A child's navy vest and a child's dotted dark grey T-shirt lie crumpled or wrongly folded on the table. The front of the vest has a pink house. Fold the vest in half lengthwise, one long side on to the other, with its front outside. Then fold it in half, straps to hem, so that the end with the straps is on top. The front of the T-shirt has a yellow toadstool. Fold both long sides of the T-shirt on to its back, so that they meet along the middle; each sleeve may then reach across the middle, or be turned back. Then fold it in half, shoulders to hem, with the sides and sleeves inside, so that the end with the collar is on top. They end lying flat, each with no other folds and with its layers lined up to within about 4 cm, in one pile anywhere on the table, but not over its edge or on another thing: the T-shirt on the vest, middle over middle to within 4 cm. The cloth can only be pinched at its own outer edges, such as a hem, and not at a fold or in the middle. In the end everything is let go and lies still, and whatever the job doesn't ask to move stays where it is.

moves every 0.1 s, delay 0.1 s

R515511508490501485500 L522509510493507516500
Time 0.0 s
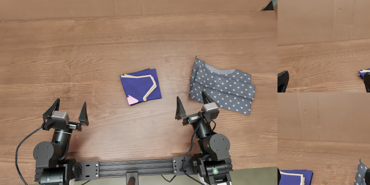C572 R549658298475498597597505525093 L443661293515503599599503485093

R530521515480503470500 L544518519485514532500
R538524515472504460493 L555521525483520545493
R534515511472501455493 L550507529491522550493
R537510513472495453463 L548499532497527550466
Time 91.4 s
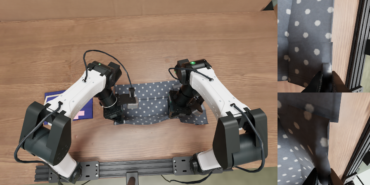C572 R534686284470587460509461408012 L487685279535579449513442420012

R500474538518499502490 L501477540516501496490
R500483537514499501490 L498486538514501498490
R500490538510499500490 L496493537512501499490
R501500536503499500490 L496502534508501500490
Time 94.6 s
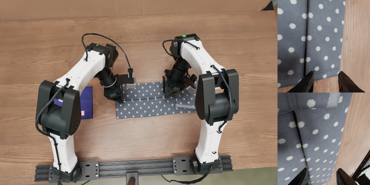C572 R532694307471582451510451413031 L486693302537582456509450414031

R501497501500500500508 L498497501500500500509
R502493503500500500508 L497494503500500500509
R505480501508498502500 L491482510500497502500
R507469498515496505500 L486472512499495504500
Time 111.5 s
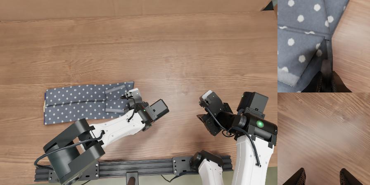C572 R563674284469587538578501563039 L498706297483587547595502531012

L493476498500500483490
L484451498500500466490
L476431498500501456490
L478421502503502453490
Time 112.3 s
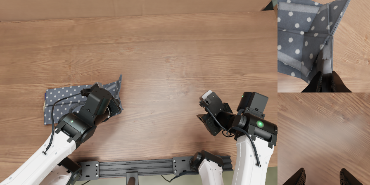C572 R563674284469587538578501563039 L479676296538578550573442535012

L457451491502513479490
L454450494505516483490
L452449499510518488490
L449453504515521493490
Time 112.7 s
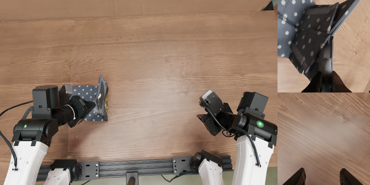C572 R563674284469587538578501563039 L459667290553574541559432545012

L445469507518522500490
L440481510521522508490
L439495509521522514490
L437503507519520517490
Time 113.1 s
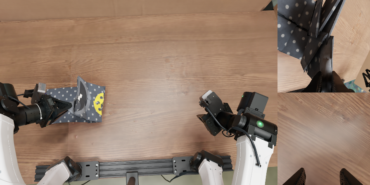C572 R563674284469587538578501563039 L440662288563569535558427538012

L439512505515518518490
L440517502512516518490
L445520500509514514490
L448521499507512511490
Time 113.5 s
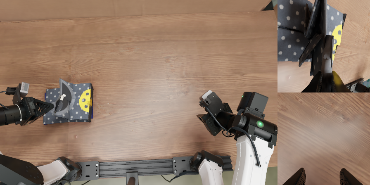C572 R563674284469587538578501563039 L422668289561571536568430522012

L454523499506510507490
L458523499506509505490
L462526500507508503490
L463529501508508502490
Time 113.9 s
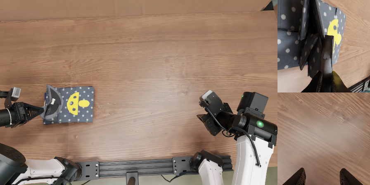C572 R563674284469587538578501563039 L410677287563570534569430515012

L465533502509509502490
L466535503510509501490
L475522504509507503490
L482509504507505505490
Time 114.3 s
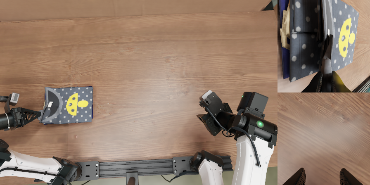C572 R563674284469587538578501563039 L402689286569564534566425508012

L486499506506503506490
L487498506504502505490
L487498505503501505490
L487498505503501504490
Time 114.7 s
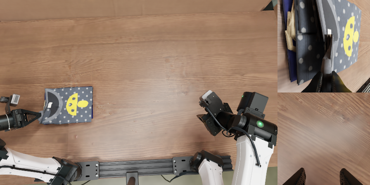C572 R563674284469587538578501563039 L401690286569564534567426503012

L491499503501500503490
L495500502
L498501500
hold
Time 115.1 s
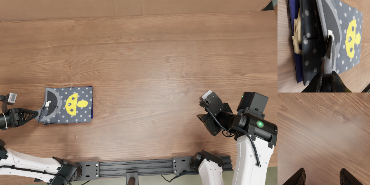C572 R563674284469587538578501563039 L398690287567565536569428501012

hold
hold
hold
hold
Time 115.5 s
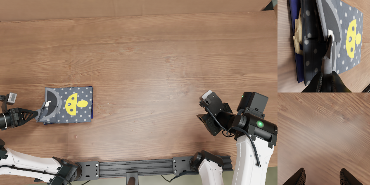C572 R563674284469587538578501563039 L398690287567565535570428501012

hold
hold
L500500500500500500521
L500500500500500500521
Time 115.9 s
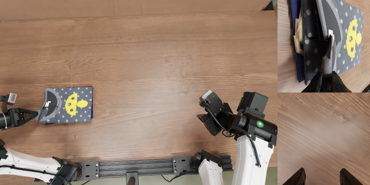C572 R563674284469587538578501563039 L398690287567565535570428501014

L500500500500500500516
hold
hold
hold
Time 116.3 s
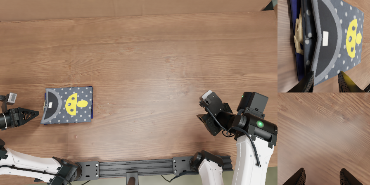C572 R563674284469587538578501563039 L398690287567566535570428501031

L497497499500500500508
L495494497500500500508
L498478496501499502500
L503464496501498504500
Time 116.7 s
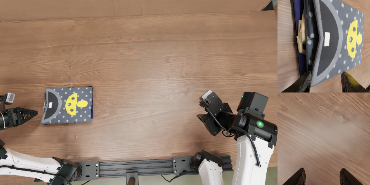C572 R563674284469587538578501563039 L397689287566566536570428502038

L504461481503494517500
L501461466506489530500
L503472443504482540500
L505486430500478543500
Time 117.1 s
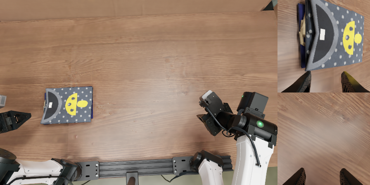C572 R563674284469587538578501563039 L395677280546576545584446505038

L506495428495476541500
L506499431493476539500
L505505455493485524500
L506508478495494510500
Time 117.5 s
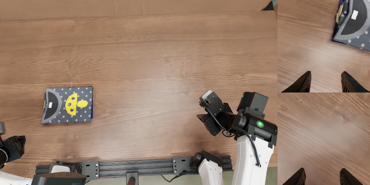C572 R563674284469587538578501563039 L396672258490586550595493532038

L505511493497500500500
L506511496498501498500
L506509498
L506509498
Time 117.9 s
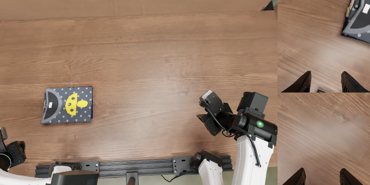C572 R563674284469587538578501563039 L396672255484587547594498535038

L505506499
L503503500
hold
hold
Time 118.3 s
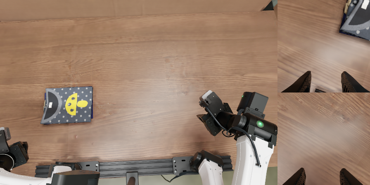C572 R563674284469587538578501563039 L397674255485588546594498534038

hold
hold
hold
hold
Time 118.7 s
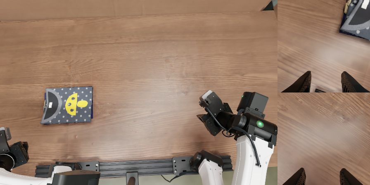C572 R563674284469587538578501563039 L397674255485587546594498534038

hold
hold
hold
hold
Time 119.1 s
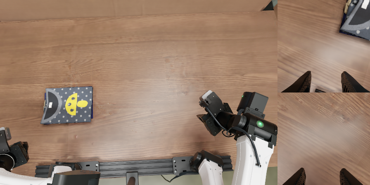C572 R563674284469587538578501563039 L397674255485587546594498534038

hold
hold
hold
hold
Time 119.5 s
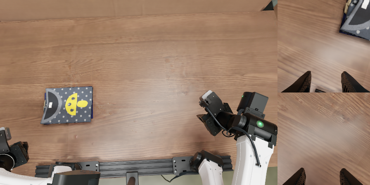C572 R563674284469587538578501563039 L397674255485587546594498534038

done
